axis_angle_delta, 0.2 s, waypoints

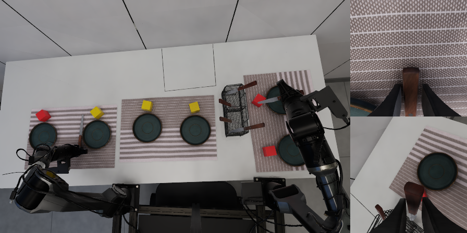R 322 -327 301, 54 -30 -79, -78 -54 -33, 15. L 209 541 18, 14 -2 -99, 8 100 -1, 21. Camera 146 -9 979, 20 8 -98, -5 -99 -9

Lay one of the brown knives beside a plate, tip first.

right position: -0.9 -2.6 -2.9; rotation: 0.53 0.82 -0.20 7.4; gripper: 0.9
left position: -0.1 0.0 2.6; rotation: -0.32 0.71 -0.62 0.2; gripper: 2.1
